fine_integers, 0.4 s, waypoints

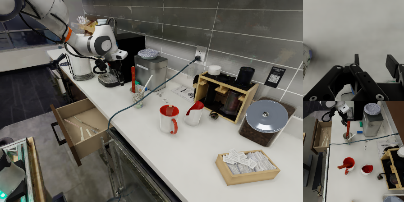R 632 217 292, 17 -3 -99, 18 98 0, 48. Camera 245 -581 722, 52 65 -55, 78 -62 1
63159,21659,29239,2657,29573,-214,4832

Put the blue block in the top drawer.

74708,18570,27502,-310,28619,-3851,4825
